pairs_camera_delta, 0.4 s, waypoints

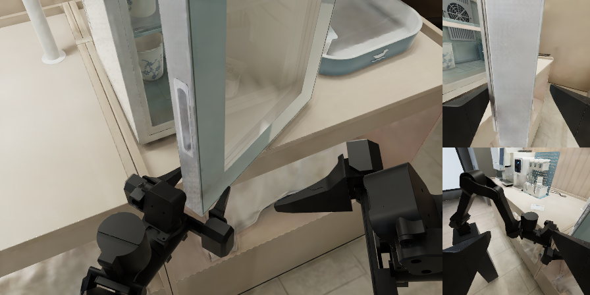R 59 92 345, -93 14 32, 10 -78 62, 86. L -29 56 637, 53 -64 56, 85 40 -35, 80. Camera 615, 0 -63 -77

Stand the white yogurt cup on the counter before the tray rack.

R: position x=+0 y=+0 z=+0 rotation rx=+0.0 ry=+0.1 rz=+0.0 | L: position x=+24 y=+16 z=-13 rotation rx=+0.0 ry=+0.5 rz=+0.7 grip=-10
